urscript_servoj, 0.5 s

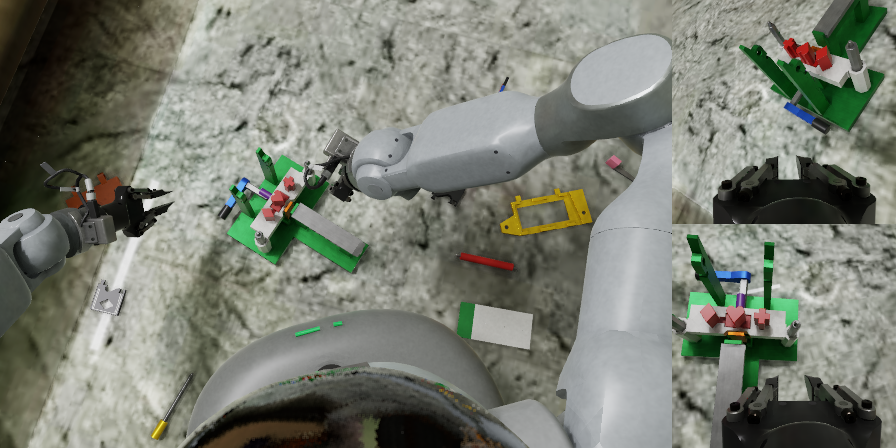R joints 24 63 -103 91 101 -25 21, 464 -78 167, 27 19 -94, 76 -65 8, 29. L joints 9 -31 65 -76 -10 -13 18, 494 240 167, 37 -53 -76, -88 5 -47, 19. Camera 115 -5 1261, 24 -5 -97, -20 -98 0
servoj([0.4231, 1.1025, -1.7994, 1.5950, 1.7635, -0.4283, 0.3668]) # right
rq_move(178) # right
servoj([0.1550, -0.5353, 1.1344, -1.3327, -0.1725, -0.2237, 0.3192]) # left
rq_move(205) # left

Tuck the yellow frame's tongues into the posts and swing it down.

servoj([0.4841, 1.0026, -1.9349, 1.6739, 1.6145, -0.3530, 0.3101]) # right
rq_move(158) # right
rq_move(208) # left
